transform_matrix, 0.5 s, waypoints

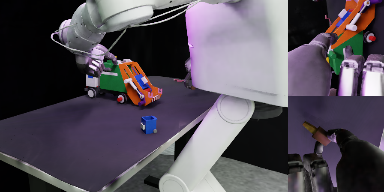R 266 -229 49, 7 -5 -100, -85 -53 -3, 16, tips -37 -83 196, -34 -107 196, -18 -75 99, 1 -78 91, 19 -87 80. L 433 158 183, -39 -81 -44, 74 1 -68, 25, tips -43 79 196, -41 111 196, -17 75 101, 3 76 93, 21 82 84. Camera -227 922 338, 54 -80 -26, -83 -56 0
right matrix: 0.524 -0.849 0.069 0.266 -0.848 -0.528 -0.047 -0.229 0.077 -0.034 -0.996 0.049; gripper: 0.016; thumb: -0.037 -0.083 0.196; index: -0.034 -0.107 0.196; middle: -0.018 -0.075 0.099; ring: 0.001 -0.078 0.091; little: 0.019 -0.087 0.080
left matrix: -0.552 0.737 -0.391 0.433 0.589 0.013 -0.808 0.158 -0.590 -0.676 -0.441 0.183; gripper: 0.025; thumb: -0.043 0.079 0.196; index: -0.041 0.111 0.196; middle: -0.017 0.075 0.101; ring: 0.003 0.076 0.093; little: 0.021 0.082 0.084

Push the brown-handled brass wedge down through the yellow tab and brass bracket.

right matrix: 0.358 -0.931 -0.070 0.349 -0.807 -0.346 0.479 -0.170 -0.470 -0.115 -0.875 0.082; gripper: 0.000; index: -0.034 -0.106 0.195
left gripper: 0.028
